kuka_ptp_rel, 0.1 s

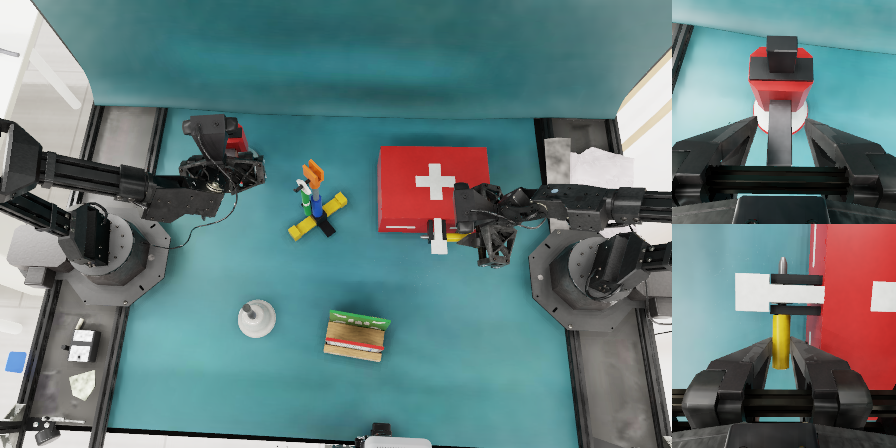R joints -23 -21 63 22 27 -43, 62 -222 78, -2 42 -91, 100 5 1, 15. L joints 9 -9 49 -127 -62 60, 183 242 124, 70 8 -71, 12 -99 1, 41. Camera -254 9 988, 34 2 -94, 5 -100 0

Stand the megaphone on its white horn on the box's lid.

R: GRIP(0.0)
L: PTP_REL {A1 0.12, A2 0.13, A3 0.00, A4 0.11, A5 0.16, A6 -0.08}
L: GRIP(41.6)
